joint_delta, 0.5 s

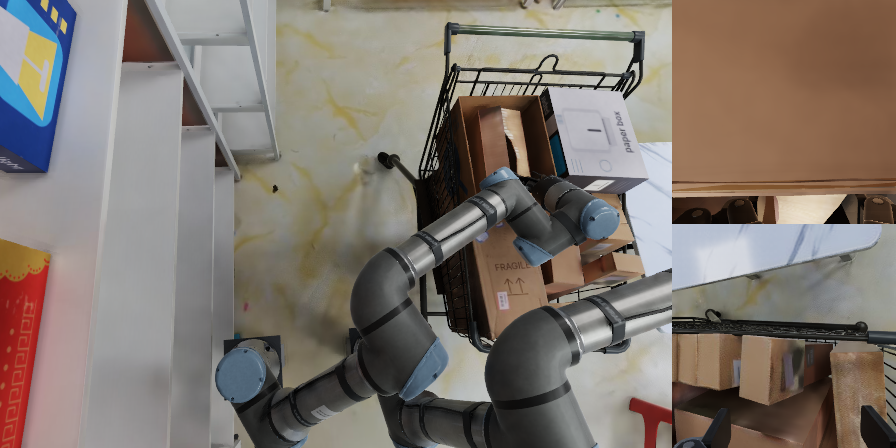R joints -167 -107 -70 -86 107 22, 88 -823 999, 30 -5 -95, -94 14 -31, 88. L joints -151 -139 -49 -59 123 128, 435 -595 874, 63 -2 -77, 4 100 0, 54. Camera 74 3 1863, 26 -7 -96, -9 -99 5

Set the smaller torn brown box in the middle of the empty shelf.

L501497495512504503460
